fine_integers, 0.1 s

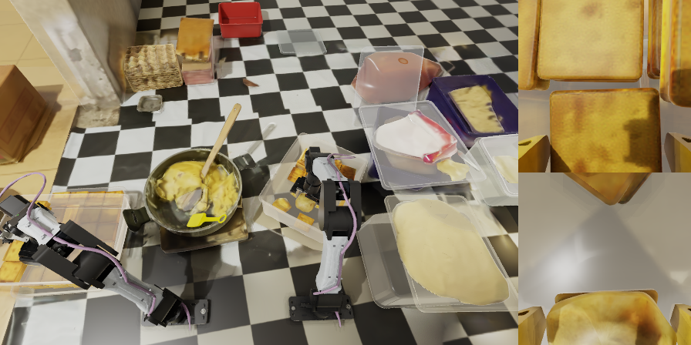R 385 -234 17, -6 4 -100, -53 -85 0, 81. L 187 651 108, -12 49 -86, 99 0 -14, 73. Camera -108 -17 967, 55 -3 -83, -3 -100 1
38470,-23416,1699,-29970,8649,1085,8129,18654,65138,10815,-19102,-18513,-3620,7278

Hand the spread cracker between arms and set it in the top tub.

38436,-23402,2588,-29971,8647,1071,8008,18654,65137,10815,-19095,-18511,-3633,6696
